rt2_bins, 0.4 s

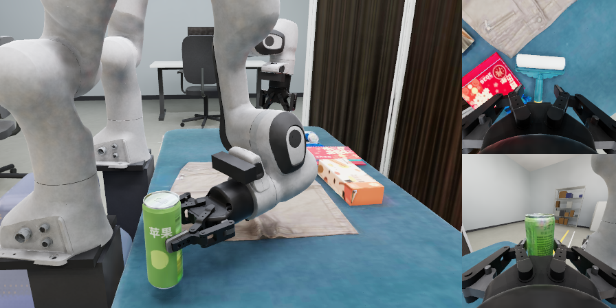R 206 -413 111, -80 -58 -11, -59 81 3, 54. L 507 362 118, -9 -8 -99, -79 62 2, 68. Camera 285 -919 408, 5 95 -31, 100 -5 0

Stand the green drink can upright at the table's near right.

0 128 128 121 128 128 127 213 128 128 119 126 127 120 49
